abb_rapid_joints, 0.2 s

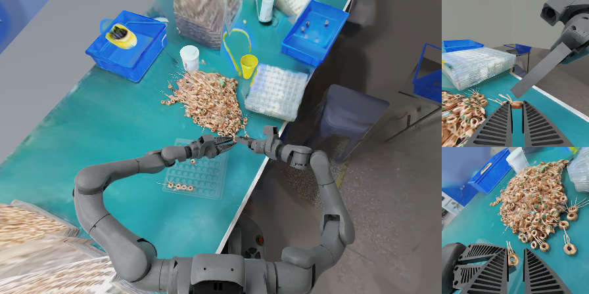R joints -24 -52 -13 -108 116 -62 -26, 582 -86 112, 50 67 -55, 37 -74 -56, 26. L joints -51 53 136 -108 -81 -17 -8, 573 -55 92, 41 -84 -34, -90 -44 0, 18. Camera 51 5 1143, 42 0 -91, 3 -100 1
T_ROB_R: MoveAbsJ [-24.4,-51.6,-12.5,-107.9,115.7,-62.1,-25.9], vmax, fine, tool0;
T_ROB_R: g_MoveTo 26.4;
T_ROB_L: MoveAbsJ [-51.4,53.2,136.1,-108.0,-81.3,-17.2,-8.5], vmax, fine, tool0;
T_ROB_L: g_MoveTo 18.1;

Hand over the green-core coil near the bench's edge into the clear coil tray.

T_ROB_R: MoveAbsJ [-17.8,-51.0,-16.0,-105.3,106.5,-67.1,-20.1], vmax, fine, tool0;
T_ROB_R: g_MoveTo 27.7;
T_ROB_L: MoveAbsJ [-55.4,57.0,138.8,-108.4,-79.7,-14.0,-13.9], vmax, fine, tool0;
T_ROB_L: g_MoveTo 5.7;
